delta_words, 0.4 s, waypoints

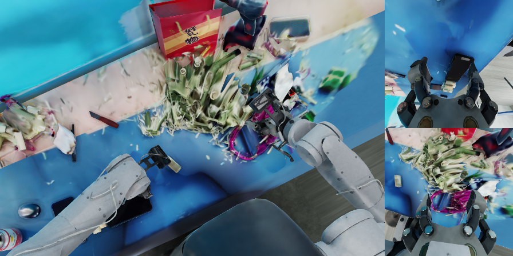R 202 1099 303, -48 70 53, 74 0 67, 90. L -166 1212 97, -1 100 1, 64 1 -77, 87. Camera 1276, 0 97 23, 100 0 0

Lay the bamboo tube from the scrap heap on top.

R right 0 tipaway 0 open 1 L right 96 down 21 away 69 ccw 10 open 1
